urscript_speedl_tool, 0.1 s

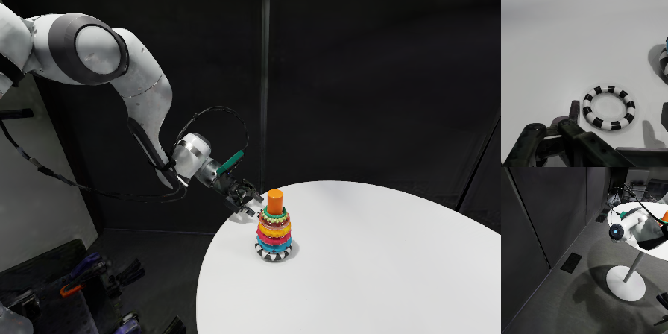R 20 510 661, 81 48 -34, -38 -2 -93, 79. Camera 542, -1 47 88, 100 1 0

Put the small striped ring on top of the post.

speedl(in_tool([0.000, -0.001, 0.052, 0.05, -0.02, -0.03]), a=5)
rq_move(26)
